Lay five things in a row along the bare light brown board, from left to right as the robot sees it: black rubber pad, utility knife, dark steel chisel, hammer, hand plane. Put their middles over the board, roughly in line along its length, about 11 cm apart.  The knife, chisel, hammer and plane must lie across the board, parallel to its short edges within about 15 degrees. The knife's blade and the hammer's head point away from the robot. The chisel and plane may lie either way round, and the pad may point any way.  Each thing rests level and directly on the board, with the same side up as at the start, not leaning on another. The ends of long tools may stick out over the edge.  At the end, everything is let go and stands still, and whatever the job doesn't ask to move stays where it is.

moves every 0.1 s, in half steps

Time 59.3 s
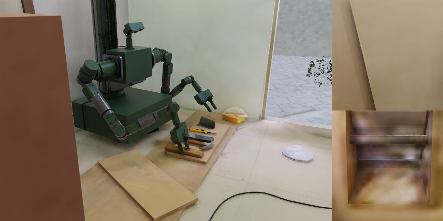C520 R529712644528595487458500409077e438671620 L588689761555571457435504424064e502690837

hold
R500484500
R500468500
R497446499
R493428497
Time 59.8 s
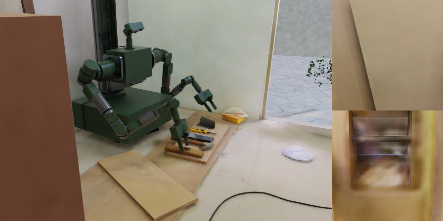C520 R528704644528595487458500409077e440669618 L588689761555571457435504424064e502690837

R481430486499500498506
R467436479499500498506
R467456479500500500505
R475476481
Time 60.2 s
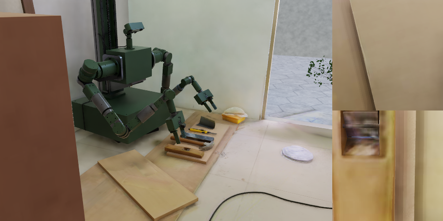C520 R522692641529595487458500409085e441667614 L588689761555571457435504424064e502690837

R486490490
R496498498
hold
hold
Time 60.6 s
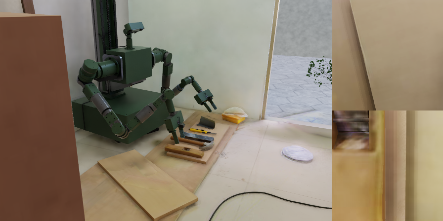C520 R521692640528595487458500409085e440666613 L588689761555571457435504424064e502690837

hold
hold
hold
hold
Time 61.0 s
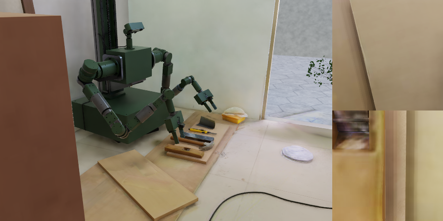C520 R521692640528595487458500409085e440666613 L588689761555571457435504424064e502690837

hold
hold
hold
hold
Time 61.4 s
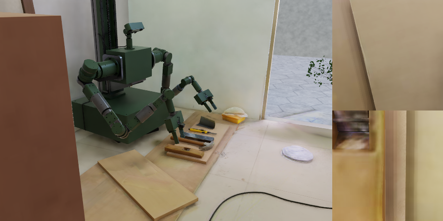C520 R521692640528595487458500409085e440666613 L588689761555571457435504424064e502690837

hold
hold
hold
hold
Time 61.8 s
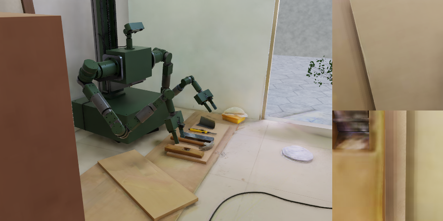C520 R521692640528595487458500409085e440666613 L588689761555571457435504424064e502690837

done
